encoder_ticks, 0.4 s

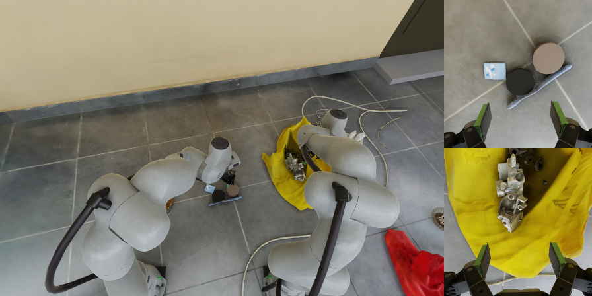R joints -17 8 -1 -123 0 131 -43, 527 -485 176, 0 0 -100, 42 -91 0, 82. L joints -58 9 20 -131 -6 140 -14, 418 -23 128, 1 -2 -100, -33 -95 1, 82. Camera -128 4 1224, 57 -3 -82, -1 -100 3
1854,2141,2031,645,2047,3543,1561,82,1393,2151,2271,553,1983,3644,1887,82

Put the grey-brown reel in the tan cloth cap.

1854,2141,2031,645,2047,3543,1561,83,1379,2238,2252,662,1956,3606,1826,87
